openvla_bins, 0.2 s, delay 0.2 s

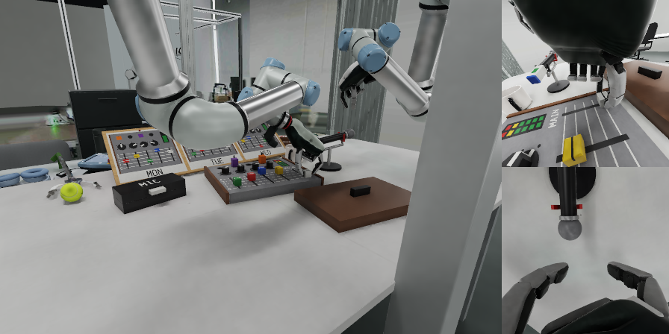R 462 -280 1250, 20 92 34, -18 -30 94, 46, tips 29 101 208, 30 160 208, 11 102 144, -14 105 142, -31 108 141. L 217 21 1037, 0 95 31, 92 -12 37, 44, tips -31 94 213, -33 150 214, -14 98 148, 10 103 143, 26 109 141. Camera 398, 0 -95 -31

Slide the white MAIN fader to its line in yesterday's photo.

128 128 128 128 128 128 145 128 128 128 128 128 128 128 128 128 128 128 128 128 128 128 128 129 128 128 128 128 95 128 128 128 128 126 128 128 128 128 128 128 128 128 128 128
